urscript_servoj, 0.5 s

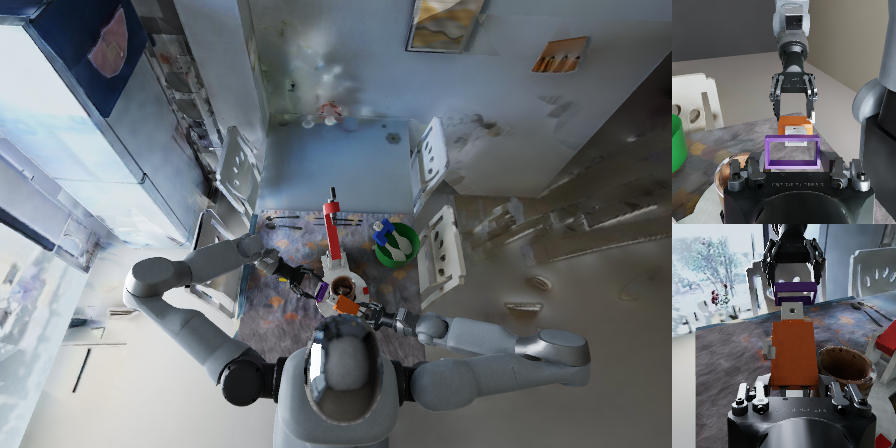R joints 38 12 -124 135 50 5 -1, 269 -58 177, 32 80 -50, 93 -37 0, 54. L joints 139 34 -69 -100 -67 -24 57, 323 66 229, -31 -84 -44, -94 35 0, 65. Camera -87 26 1425, 50 -1 -87, 3 -100 2
servoj([0.6613, 0.2133, -2.1703, 2.3546, 0.8778, 0.0790, -0.0201]) # right
rq_move(119) # right
servoj([2.4314, 0.5909, -1.2014, -1.7473, -1.1739, -0.4158, 0.9871]) # left
rq_move(93) # left

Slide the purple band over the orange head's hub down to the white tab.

rq_move(221) # right
servoj([2.4425, 0.6004, -1.2067, -1.7648, -1.1729, -0.4211, 0.9666]) # left
rq_move(194) # left
